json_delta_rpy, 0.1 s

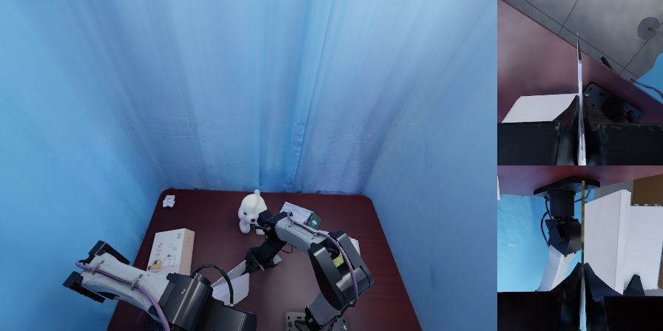R 108 21 123, -52 62 -59, -77 -64 1, 2. L -76 58 208, -35 -19 -92, -56 83 4, 2. Camera -115 -22 881, 69 4 -72, 5 -100 -1

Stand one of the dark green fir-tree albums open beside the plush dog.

{"right": {"position": {"x": 0.3, "y": 0.1, "z": 0.4}, "grip": 0.00}, "left": {"grip": 0.00}}
